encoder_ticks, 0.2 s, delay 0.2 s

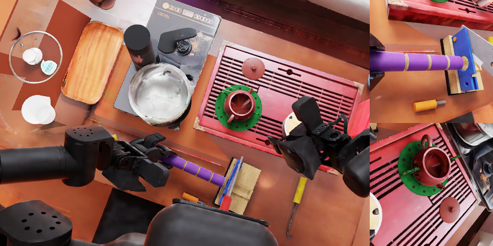R joints -37 -65 76 -111 -61 32 1, 378 -184 127, 32 48 -82, 75 -65 -8, 104. L joints -25 62 -88 -116 -3 15 -17, 230 98 59, 13 -61 -78, -93 20 -31, 29. Camera 156 37 1252, 15 3 -99, 21 -98 0
1632,1312,2909,786,1351,2407,2062,104,1760,2748,1044,732,2011,2221,1860,29

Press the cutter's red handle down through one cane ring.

1833,1360,2769,747,1428,2321,2167,103,1760,2748,1044,732,2011,2221,1860,0
